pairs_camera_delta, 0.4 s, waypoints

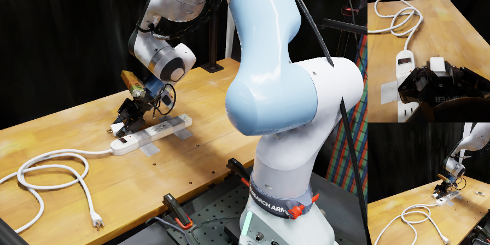R -216 23 1241, -68 72 13, -40 -51 76, 52. Camera 726, 0 -83 -56

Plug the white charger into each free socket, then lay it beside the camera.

position x=+0 y=-2 z=-2 rotation rx=-0.5 ry=+0.0 rz=+0.0 grip=-50
